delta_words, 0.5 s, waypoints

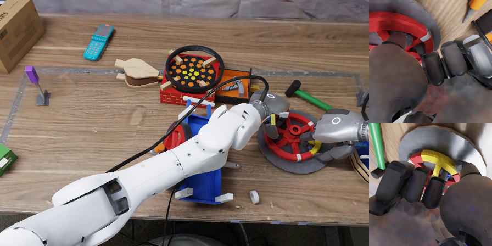R 348 828 472, -4 100 6, 57 8 -82, 13, tips -48 -149 236, -46 -170 235, -21 -141 139, -5 -146 136, 10 -155 126. L 265 829 542, 19 98 2, 31 -7 95, 10, tips -41 153 223, -43 172 223, -19 147 133, 3 148 132, 18 156 121. Camera 848, 1 83 56, 100 -1 0

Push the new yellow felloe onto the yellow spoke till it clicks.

R right 0 tipaway 0 open 10t498504502i499497501m500500500 L right 5 down 1 near 7 tipaway 0 open 17t496493504i498506503m500500500r500500500
